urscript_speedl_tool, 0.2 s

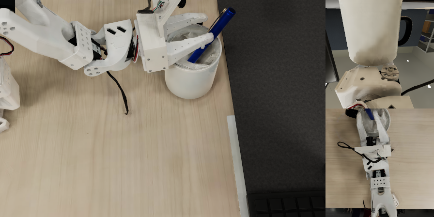R 51 414 337, 98 -6 19, -19 1 98, 25. Camera 528, 0 89 46, 100 0 0

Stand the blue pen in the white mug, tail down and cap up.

speedl(in_tool([-0.013, 0.001, -0.029, 0.00, 0.29, 0.00]), a=5)
rq_move(196)
